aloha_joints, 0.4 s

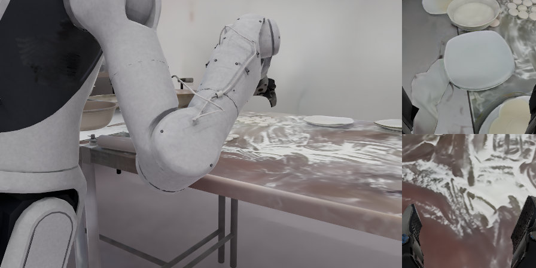R joints -93 -57 116 -133 -37 -29 75, 397 -289 144, 71 38 -60, 58 -79 18, 102. L joints 72 -83 -92 -118 77 -7 -54, 553 239 198, 95 -15 -29, -17 -99 -4, 120. Camera -444 -743 257, 79 58 -20, 59 -81 0
[1.263, -1.444, -1.601, -2.062, 1.346, -0.118, -0.943, 1.00, -1.622, -0.993, 2.019, -2.328, -0.646, -0.503, 1.306, 0.85]

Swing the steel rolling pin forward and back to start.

[1.263, -1.444, -1.601, -2.062, 1.346, -0.118, -0.943, 1.00, -1.605, -0.711, 1.861, -2.389, -0.540, -0.431, 1.380, 0.73]
